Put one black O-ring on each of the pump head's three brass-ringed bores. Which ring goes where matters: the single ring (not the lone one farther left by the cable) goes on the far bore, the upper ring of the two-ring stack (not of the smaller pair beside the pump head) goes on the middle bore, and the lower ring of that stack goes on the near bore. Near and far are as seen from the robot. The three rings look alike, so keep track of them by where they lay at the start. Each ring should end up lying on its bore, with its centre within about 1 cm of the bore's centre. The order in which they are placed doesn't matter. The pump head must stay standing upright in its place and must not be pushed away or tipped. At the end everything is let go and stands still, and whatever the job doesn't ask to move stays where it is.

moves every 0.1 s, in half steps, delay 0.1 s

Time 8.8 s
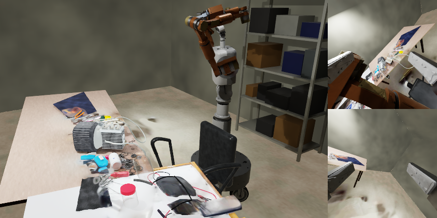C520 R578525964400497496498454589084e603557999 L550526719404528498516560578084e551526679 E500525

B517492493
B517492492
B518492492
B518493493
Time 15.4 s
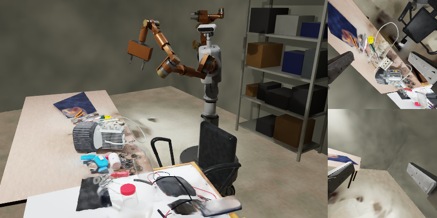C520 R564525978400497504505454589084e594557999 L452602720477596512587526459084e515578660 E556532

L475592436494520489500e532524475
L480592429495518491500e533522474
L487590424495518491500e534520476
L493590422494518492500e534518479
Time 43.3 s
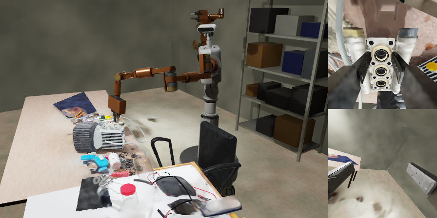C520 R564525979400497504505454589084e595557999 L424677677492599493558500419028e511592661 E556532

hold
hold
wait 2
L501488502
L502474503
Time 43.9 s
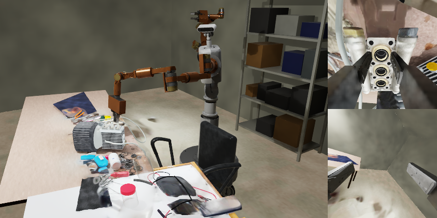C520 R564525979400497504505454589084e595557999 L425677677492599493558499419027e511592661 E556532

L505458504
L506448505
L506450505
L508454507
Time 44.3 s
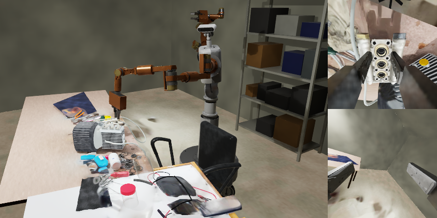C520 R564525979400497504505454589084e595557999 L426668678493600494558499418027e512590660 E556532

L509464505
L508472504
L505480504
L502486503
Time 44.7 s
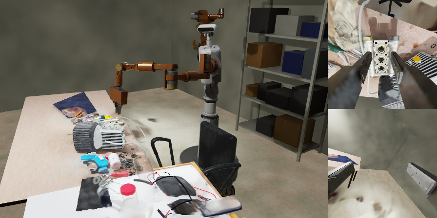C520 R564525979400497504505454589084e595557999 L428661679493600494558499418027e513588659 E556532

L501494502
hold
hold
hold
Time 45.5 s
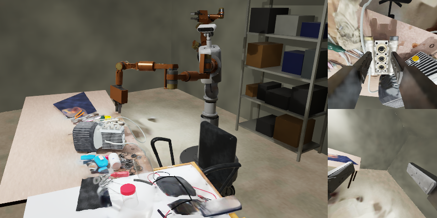C520 R564525979400497504505454589084e595557999 L428661680493600494558499418027e514588659 E556532

hold
hold
hold
hold
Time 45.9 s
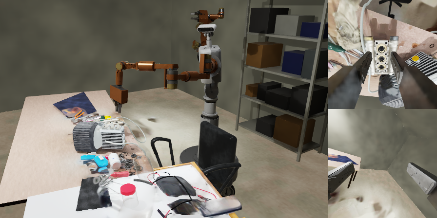C520 R564525979400497504505454589084e595557999 L428661680493600494558499418027e514588659 E556532

hold
hold
hold
hold
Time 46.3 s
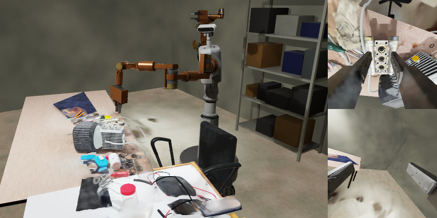C520 R564525979400497504505454589084e595557999 L428661680493600494558499418027e514588659 E556532

done
